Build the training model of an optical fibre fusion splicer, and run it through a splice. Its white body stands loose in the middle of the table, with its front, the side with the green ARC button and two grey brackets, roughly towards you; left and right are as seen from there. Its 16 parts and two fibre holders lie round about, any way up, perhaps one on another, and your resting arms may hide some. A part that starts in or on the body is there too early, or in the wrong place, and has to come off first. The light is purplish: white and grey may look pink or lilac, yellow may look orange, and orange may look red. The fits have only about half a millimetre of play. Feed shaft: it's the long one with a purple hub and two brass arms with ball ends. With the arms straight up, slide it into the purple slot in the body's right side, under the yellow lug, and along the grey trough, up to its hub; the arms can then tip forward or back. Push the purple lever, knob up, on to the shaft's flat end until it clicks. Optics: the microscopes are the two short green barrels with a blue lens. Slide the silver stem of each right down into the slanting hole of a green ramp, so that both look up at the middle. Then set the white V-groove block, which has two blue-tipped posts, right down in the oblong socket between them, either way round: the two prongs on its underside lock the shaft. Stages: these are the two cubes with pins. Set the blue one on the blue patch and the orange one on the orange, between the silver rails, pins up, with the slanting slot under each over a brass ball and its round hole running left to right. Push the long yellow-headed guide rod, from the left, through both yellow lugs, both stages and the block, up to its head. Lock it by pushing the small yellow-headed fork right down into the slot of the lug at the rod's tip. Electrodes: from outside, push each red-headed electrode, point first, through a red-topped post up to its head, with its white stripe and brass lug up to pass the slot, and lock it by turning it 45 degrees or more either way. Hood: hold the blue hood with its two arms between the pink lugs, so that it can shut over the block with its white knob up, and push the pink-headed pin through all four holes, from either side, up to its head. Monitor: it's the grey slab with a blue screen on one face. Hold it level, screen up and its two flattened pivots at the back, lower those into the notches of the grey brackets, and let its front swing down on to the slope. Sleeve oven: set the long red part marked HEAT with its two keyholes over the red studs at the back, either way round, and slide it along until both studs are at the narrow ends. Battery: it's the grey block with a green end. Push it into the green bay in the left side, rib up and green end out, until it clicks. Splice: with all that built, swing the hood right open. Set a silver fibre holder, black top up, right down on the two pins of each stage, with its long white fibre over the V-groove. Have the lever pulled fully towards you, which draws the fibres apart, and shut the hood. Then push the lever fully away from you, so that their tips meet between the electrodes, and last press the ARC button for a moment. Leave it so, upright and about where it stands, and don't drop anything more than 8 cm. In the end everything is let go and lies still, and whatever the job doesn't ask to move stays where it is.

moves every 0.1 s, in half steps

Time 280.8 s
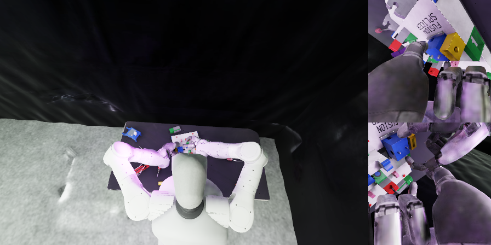C559 R509792383427568504457458420029e593703327 L497810379549586512476500597049e417718331

L488474498
L488478498
L494490500
L500498500e506490502
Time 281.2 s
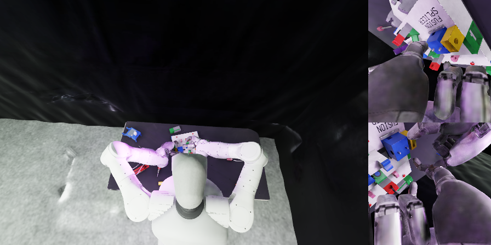C559 R509792383427568504457458420029e593703327 L495806379549586513476499597049e416714330

Le507490504
hold
hold
hold
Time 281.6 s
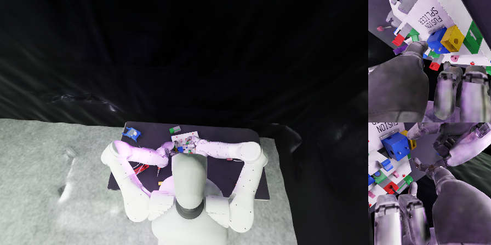C559 R509792383427568504457458420029e593703326 L495806379549586513476499597049e417713331

R508502494500500500524
R519506487499502497524
R524506485499502496511
R524504485501502496500
